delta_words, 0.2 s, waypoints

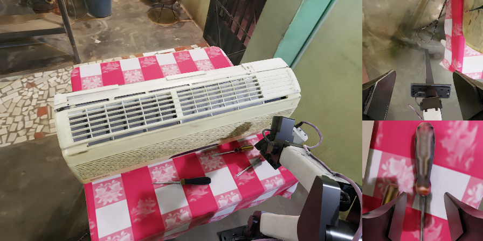R 415 713 374, 48 76 43, 58 9 -81, 57. L -401 450 203, -12 88 46, 96 0 27, 87. Camera 777, 9 81 58, 99 -11 0

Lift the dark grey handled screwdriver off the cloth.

R right 4 near 1 cw 1 tipright 1 close 1
